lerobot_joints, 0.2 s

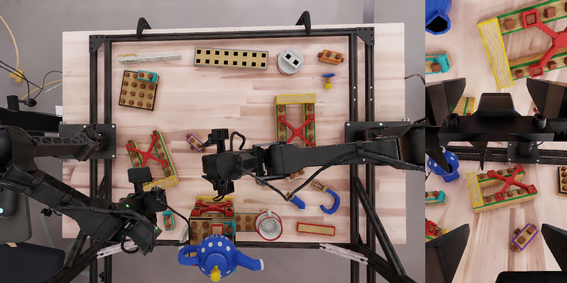R joints 7 108 80 -12 1 1, -59 69 165, -8 76 -65, 100 10 -1, 79. L joints -41 89 65 -64 -8 -46, -160 236 116, 8 -13 -99, 99 9 7, 79. Camera -2 8 850, 0 5 -100, 0 -100 -5
{"right_j1.pos": 6.7, "right_j2.pos": 108.3, "right_j3.pos": 80.1, "right_j4.pos": -12.0, "right_j5.pos": 0.9, "right_j6.pos": 0.8, "right_grip.pos": 100, "left_j1.pos": -40.8, "left_j2.pos": 88.5, "left_j3.pos": 65.0, "left_j4.pos": -63.6, "left_j5.pos": -8.3, "left_j6.pos": -45.6, "left_grip.pos": 99}

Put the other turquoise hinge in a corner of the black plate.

{"right_j1.pos": 6.7, "right_j2.pos": 108.3, "right_j3.pos": 80.2, "right_j4.pos": -12.0, "right_j5.pos": 0.9, "right_j6.pos": 0.8, "right_grip.pos": 100, "left_j1.pos": -56.8, "left_j2.pos": 92.4, "left_j3.pos": 68.6, "left_j4.pos": -59.4, "left_j5.pos": -16.4, "left_j6.pos": -63.9, "left_grip.pos": 99}
